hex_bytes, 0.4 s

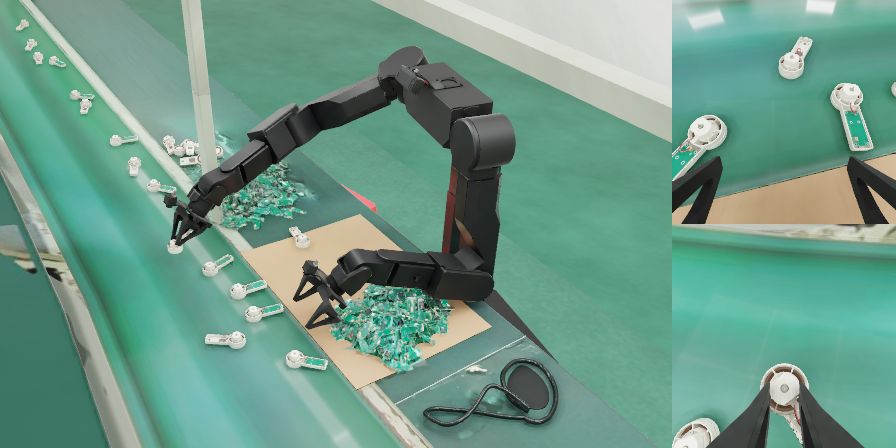R -423 1137 1589, -57 71 -41, -59 -1 81, 21. L -75 1147 1313, -76 60 -25, -33 -1 95, 99. Camera 1213, 0 56 83, 100 0 0

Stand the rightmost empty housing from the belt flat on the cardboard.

7126F36F790D8176E0D9B800800800800800800024
